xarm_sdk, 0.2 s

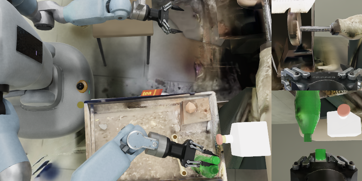R 688 -388 751, 94 -29 -17, 29 96 1, 27. L 663 208 570, 96 -14 -26, -14 -99 2, 104. Camera 421 -296 1656, 1 18 -98, 100 -5 0
right.set_servo_cartesian([687.8, -387.8, 751.4, 178.2, 80.2, 161.2])
right.set_gripper_position(220)
left.set_servo_cartesian([663.3, 208.4, 570.2, 176.4, -75.0, -4.4])
left.set_gripper_position(850)

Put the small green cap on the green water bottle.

right.set_servo_cartesian([689.9, -397.2, 749.6, 178.4, 80.2, 161.3])
right.set_gripper_position(0)
